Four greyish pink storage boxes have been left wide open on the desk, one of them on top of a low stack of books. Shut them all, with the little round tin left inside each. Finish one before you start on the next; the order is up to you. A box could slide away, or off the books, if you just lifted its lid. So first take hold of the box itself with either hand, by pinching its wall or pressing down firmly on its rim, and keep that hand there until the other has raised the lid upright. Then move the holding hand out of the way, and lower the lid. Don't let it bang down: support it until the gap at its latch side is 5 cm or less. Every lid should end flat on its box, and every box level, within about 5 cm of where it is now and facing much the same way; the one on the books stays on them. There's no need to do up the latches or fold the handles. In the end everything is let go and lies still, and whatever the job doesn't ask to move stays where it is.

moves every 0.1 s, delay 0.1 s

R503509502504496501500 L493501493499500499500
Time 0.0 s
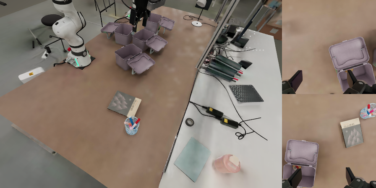C554 R507596426496600497442495418088e406551478 L621599646494600503441499419088e527551708

R506518504508491502500 L486503486498501498500
R513540507513485502500 L470507471497501497500
R518557507517482502500 L455510458496501496500
R520572502521479501494 L443513449496500495494
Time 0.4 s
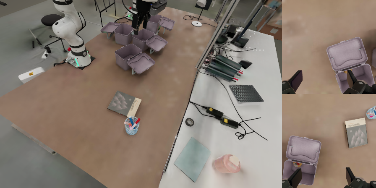C554 R508600428495600502448499414088e408551478 L619600643495600503440499420088e526550708

R521579497523477500494 L436516447495500495494
R519582493524475498493 L435520449494500495492
R518582492525475496500 L436523452494499494500
R516580494526474494500 L437526454494499494495
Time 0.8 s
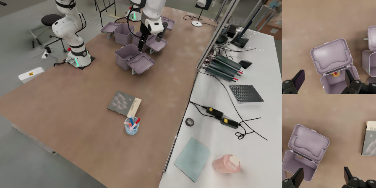C554 R514626429488596524472520406080e419558470 L600605624500600499437499422080e517548710

R516578496527475492500 L437528454493499494500
R516576498527476490495 L439529454493500494495
R516576500527477489495 L440530455493500494500
R514573505527478489495 L442531456493500493494
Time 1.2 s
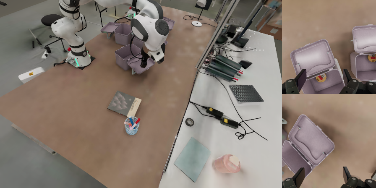C554 R515653428484588545497545411076e429568459 L582614608505600493436498423074e511547711

R513571509526480488500 L443531456493499493500
R510559513524483489500 L445532456494499492493
R507548516522485489500 L447532456494500491500
R506528514517489491500 L448533455494500491493
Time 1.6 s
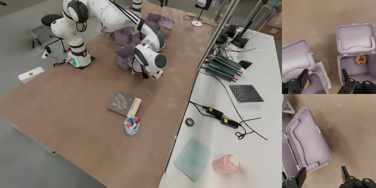C554 R517677432481576561518564426073e437582450 L563624593510599487435497424067e507547710

R506512510512493493500 L449535452494500491500
R506499505508496495500 L450536450494500492494
R505491502505498496500 L451537448493500492500
R504489500504499497500 L451538446493500493494
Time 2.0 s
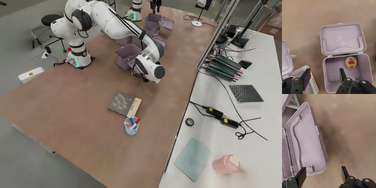C554 R517685435479571567527570434073e440589446 L546635579518597482433498426060e507548706

R503490500503500498500 L451538445493500493500
R503491500503500498500 L450538444493501494494
R502492500503500498500 L450537440493501494500
R502493499503500498500 L451536437494500494495
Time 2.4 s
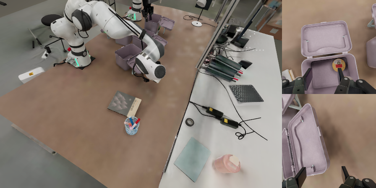C554 R518683435480571568528571435073e440589446 L530647566525594476431500427053e509551695

R501496499 L451536434494500495500
L451537432494500495500
L453538430494500496500
R501502501 L457539431494499496500
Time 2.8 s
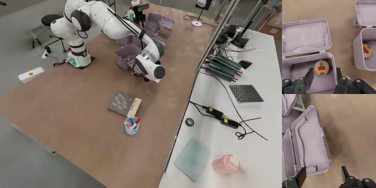C554 R518682435481569570529572437073e439589445 L514659551529591471429500429049e510558681

R501502501 L461539431494499495500
L471535437495498495494
L478532443496498495494
L490522456497498495495
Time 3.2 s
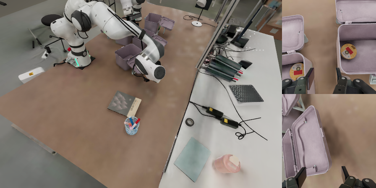C554 R518682435481569570530572437073e439589445 L501671535531589467428499430045e507570666

L499515466497497496500
L504505477497497497500
L506499484497497497500
L505495488498498497500
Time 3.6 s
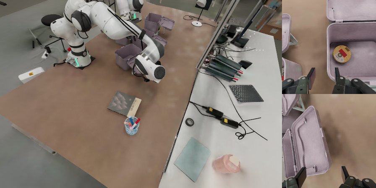C554 R518682435481569570530572437073e439589445 L499677528533588466428500430042e505578659

L503494491498498497500
L502495492498498498500
L502496493499498498500
L501497494
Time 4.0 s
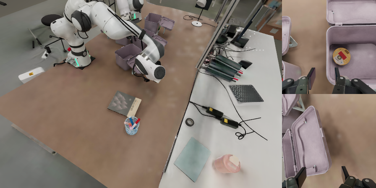C554 R518682435481569570530572437073e439589445 L499677527534587465429500430042e505579658

L501499496
L500500497
hold
hold
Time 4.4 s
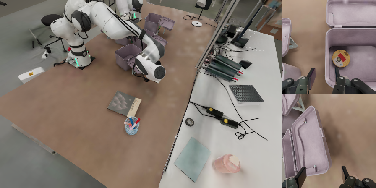C554 R518682435481569570530572437073e439589445 L499676525535587465429500429042e504580657

hold
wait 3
R499503502 L503507498
R498505504 L506514495
R497511510 L510524490
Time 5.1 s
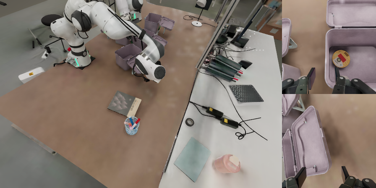C554 R518682435481569570530572437073e439589445 L500677525536587465430500429042e504581657

R495517515 L512532485
R494523520 L510531484499501501488
R493527523 L507528483498501501488
R492526525 L502518485498501501461
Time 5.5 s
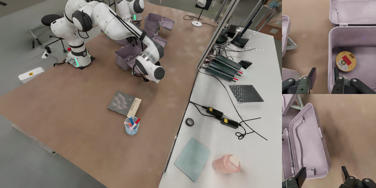C554 R517687439479569570529572437073e440589446 L504685524537587467431502428035e505585654

R491524526 L499508488497502501469
R491519524 L497502490497502501471
R491514522 L497499492497502501480
R493508518 L498499494498501501489
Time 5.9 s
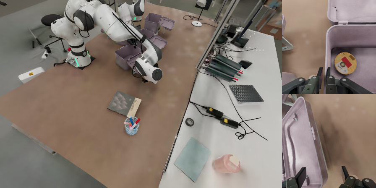C554 R516695445479568570528573437073e441589447 L505688521537587467430502428008e505589652

R494504514 L499500496498501501495
R495499511499501498495 L500501497499501501495
R496495509499501498495 L500502498499501501495
R497489509499501497490
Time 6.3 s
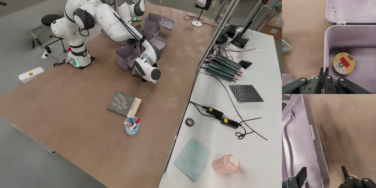C554 R514698448479568570528573437072e441588448 L505688521536587466430501429005e505589652

R497484510498500496494
R502473506496497492486
R507464501493493489491
R507450500489489485485
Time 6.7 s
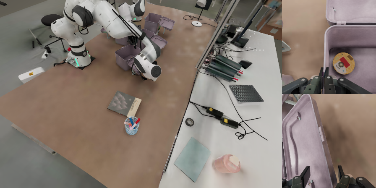C554 R515693449480570569531571437055e439584450 L505688520536586465430500429005e505589652

R504440501486486484492
R492430510483484484492
R481424520481483484500
R466428531479484486500
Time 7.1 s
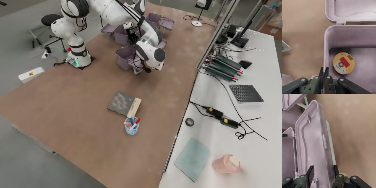C554 R520676448484580558549558434043e433573457 L505688520536586465430500429005e505589652

R454434539478485487500
R443450546477487489500
R437465550478488491500
R436482548479491493500
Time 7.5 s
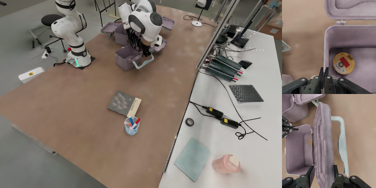C554 R513653458489591540564537432042e416556473 L505688520536586465430500429005e505589652

R437495547481493495500
R443506539484496497500
R449515533486497499500
R459521523489498501500
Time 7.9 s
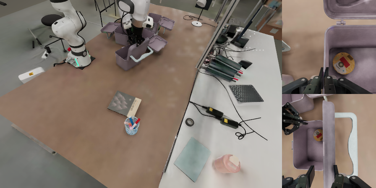C554 R502644470494597523571520432042e396548488 L505688520536586465430500429005e505589652

R467524515491499502500
R475526508494500503500
R481527502495500503500
R484527499496500503500
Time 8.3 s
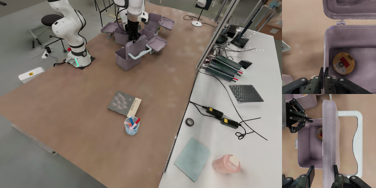C554 R496642475496598518572515432042e387547494 L505688520536586465430500429005e505589652

R485527498497500504500
R485527498497500504500
R485527498497500504500
R485527498497500504500
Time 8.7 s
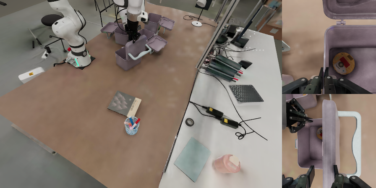C554 R496643475497598517572514432042e386547494 L505688520536586465430500429005e505589652

R485527498497500504500
R485527498497500504500
R485527498497500504500
R485527498497500504500
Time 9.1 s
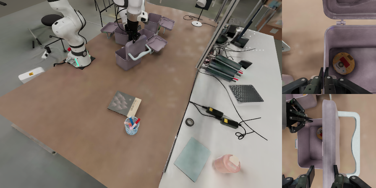C554 R496643475497598517572514432042e386547494 L505688520536586465430500429005e505589652

R485527498497500504500
R485527498497500504500
R485527498497500504500
R485527498497500504500
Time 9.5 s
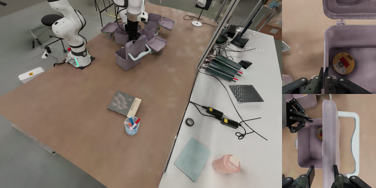C554 R496643475497598517572514432042e386547494 L505688520535587465430500429005e506589652

R485527498497500504500
R485527498497500504500
R485527498497500504500
R485527498497500504500
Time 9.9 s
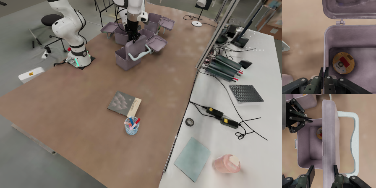C554 R496643475497598517572514432042e386547494 L504688520535587465430500429005e506589652

R485527498497500504500
R491521502497500504500
R497515505497500504500
R504514511497500504500
R510512516497500504500
R515512519498500504500
R518511519498500503500
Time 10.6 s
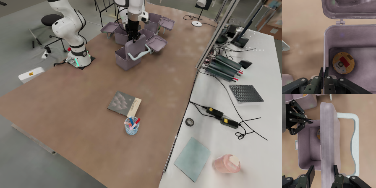C554 R497643478495598517572515432042e387547494 L504688520535587465429500429005e506589652

R518508513497500502500
R517507509497500501500
R512507503497500500500
R509508499497500500500
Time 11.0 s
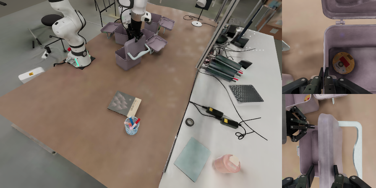C554 R500645484493598518571517432042e392547493 L504688520535587465429500429005e506589652

R502509493496500500500
R497510488496500499500
R491510482496500499500
R486510478496500499500
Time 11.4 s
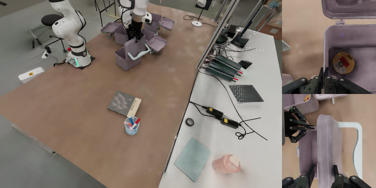C554 R501647484492598518571518432042e393547492 L504688520535587465429500429005e506589652

R485510479496499499500
R485507480496499498500
R485505482496498498500
R485504483496498498500
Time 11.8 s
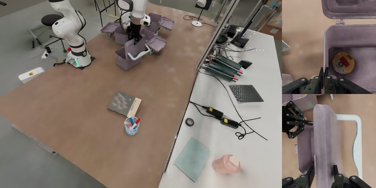C554 R498648480492598519570519431042e392547492 L504688520535587465429500429005e506589652

R486503484496498498500
R488503486496498498500
R488503486496498498500
R488504486496498498500
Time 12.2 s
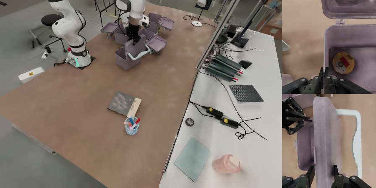C554 R496648477492598518570519431042e390547492 L504688520535587465429500429005e506589652

R487504486496498498500
R489504487496498498500
R491503489496498499500
R493503491496498499500
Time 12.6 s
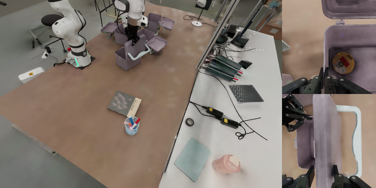C554 R494649476492598518570518431042e389547493 L504688520535587465429500429005e506589652

R494503491496498499500
R494503491496498499500
R494503491496498499500
R495503493497499499500
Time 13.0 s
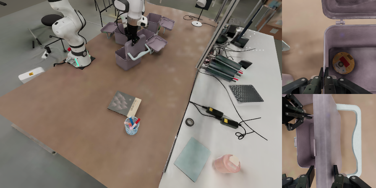C554 R494649475492598517571518431042e389547493 L504688520535587465429500429005e506589652

R497502496497499499500
R498501499
hold
hold
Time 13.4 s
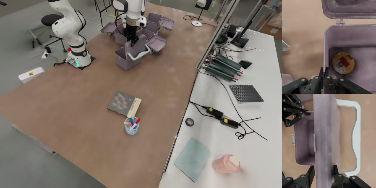C554 R492649473493599515572515432042e387547494 L504688520535587465429500429005e506589652

hold
hold
hold
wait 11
R502501500 L500499500500500500540
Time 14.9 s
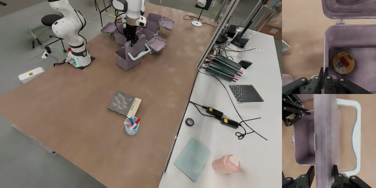C554 R492649474493599514572515432042e387547494 L504688520535587465430500429005e506589652

R501501501 L499499500500500500540
L498497500500500500539
R501501502499501499500 L495495499499501500530
R500502503 L490487503499501500521
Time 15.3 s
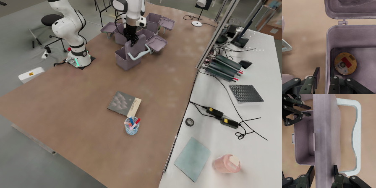C554 R492650474493599514572515432042e387547494 L505688521536587466430501429029e506589652

R498503504497501499500 L485480508499501500512
R495505507495501498505 L472468524
R492507508493501498505 L460460539500501500500
R486510512489502497508 L449457554502503497500
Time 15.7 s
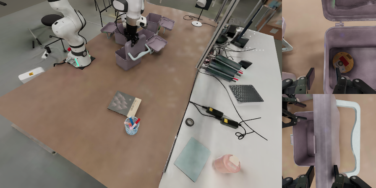C554 R493650474494599513572513432045e387547495 L502684522536586465429501429046e504585654

R480512515486502496505 L444457564503505493500
R473514519482504494511 L442463571504508490500
R468516522480505493508 L443468573505510488500
R464520521477508491515 L445474573505512485504
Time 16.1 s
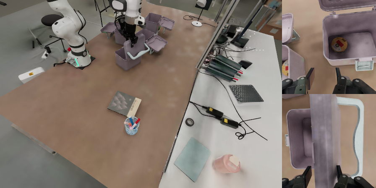C554 R491655479497600501571503429057e382547499 L485672537540586467425509434046e498573664

R462523519475509490510 L447477571505513484500
R464527514475511489517 L447480569506515482505
R467529510476513488510 L447482566507516481500
R471529505478514487512 L447486564508517480500
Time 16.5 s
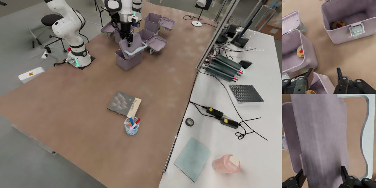C554 R483662487503598478564481426076e372549508 L467666559549582470421527445051e490564674

R475528500479515486505 L447488561509518480500
R480523497482514487500 L446492559510518480500
R484519495484513487500 L446495557510519480500
R488513497488510490500 L445499555511518480506
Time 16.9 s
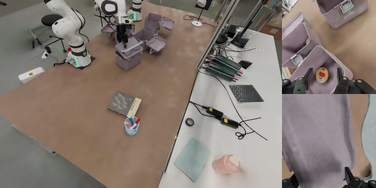C554 R477672492510591460552461424084e367553516 L450664580560575472421548462051e482562679

R491509500491508492500 L444503554512518480506
R493503505494506494500 L443510552513517480506
R494500508496504495500 L440515549513516481500
R493497513497503496500 L439522546513515483500
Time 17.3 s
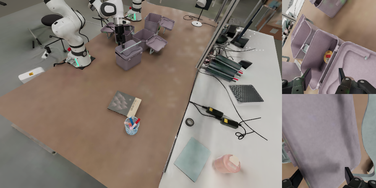C554 R474676495512587453544453424084e365555520 L435664601570565472429568482058e473564682

R491495518498502497500 L438527544513513484500
R491481525499502498500 L442534542513512485500
R490468530 L445539541513510486500
R492460546503507499500 L457543532512508488500
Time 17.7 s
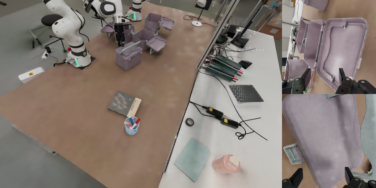C554 R473675501514586452544451425084e363555520 L421671620578556471442581501059e461573681

R494457560507511499500 L468544524511507490500
R496466574514520500488 L481535510509505493505
R498476582520526502488 L490525498506504496505
R500492588525533506480 L492513490503503499500
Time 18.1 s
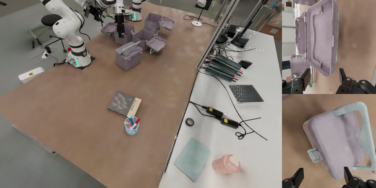C554 R472664519511589457534456417077e360556519 L414682630582550472452587514062e451583679

R501504591528537509490 L492505488
R502516589528540514481 L490501488
R502522586528541517490 L490501489
R499528574525539519484 L490501490
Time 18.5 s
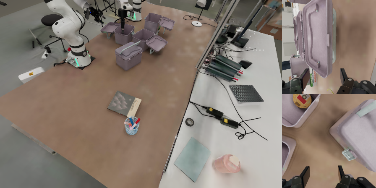C554 R473664544498598479504479402056e372552515 L415684630583549474453587516064e450585678

R496531564523536519493 L491502490
R495526546518527515493 L491503492
R493521531513518512500 L493504495
R494512519508511508500 L495504498
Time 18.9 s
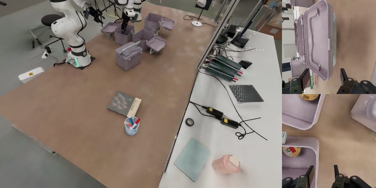C554 R473673560481598502474497403043e394549505 L413684628582549472453587516064e450586678

R495505511504506505500 L497503500
R497501506501504502500 L499502500
R497499503
R498499501
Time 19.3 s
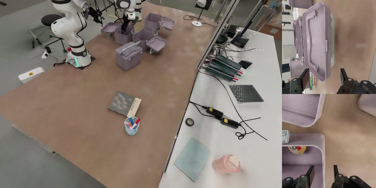C554 R472675563476597509469501405043e402549500 L412685628582550471453587517064e449587678

R497500500
R498500499
R499500498
R499500497
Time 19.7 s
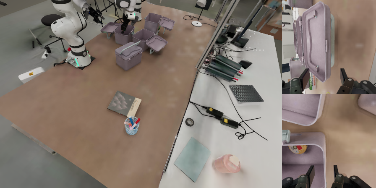C554 R472675564476597509467501405043e402549500 L412685628582550471453587517064e449587678

R499500497
R499500498
R498500499
R498501499
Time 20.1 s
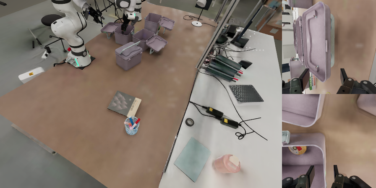C554 R472674564476597509467500406043e401549500 L412685628582550471453587517064e449587678

R497501499
R498501499
R498501499
hold
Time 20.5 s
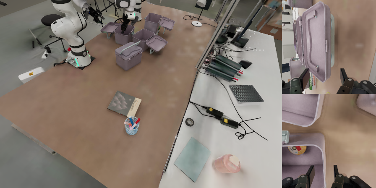C554 R472675564476597508467500406043e401549501 L412685628582550471453587517064e449587678

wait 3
R498507503 L504501500
R496515505 L507503499
R493527507 L515508498
R493537509 L522512497
R493537511501500500488 L529515495
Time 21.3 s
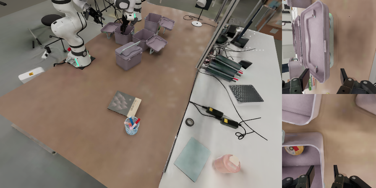C554 R470678563476597507467499406043e403550500 L414687627582550472453586518064e450587677

R494535512502500501488 L534516494
R497524510503500501461 L536515492
R500516509503500501471 L536514491
R502510507502499500472 L533511492497500500500
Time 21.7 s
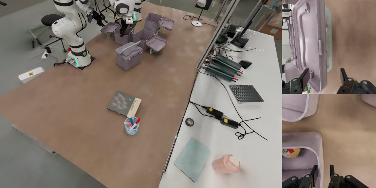C554 R468686564475597508466499406024e410551495 L422693625582551473453586519064e454586674

R503507506501499499482 L529509493497500500500
R502506505500499499493 L522505495497501500500
R502506504 L517502496497501500500
R502506504 L512496497497501500500
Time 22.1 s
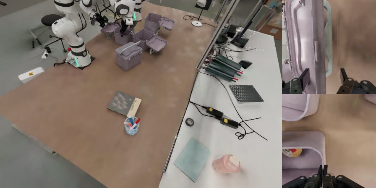C554 R468686565475596509466500406005e412552494 L429697623582551473453586519064e457585672

R502506504 L510492498497500500500
R502506504 L509486498497500501491
R502506504 L509482497497500501491
R501506504 L504472500499501506488
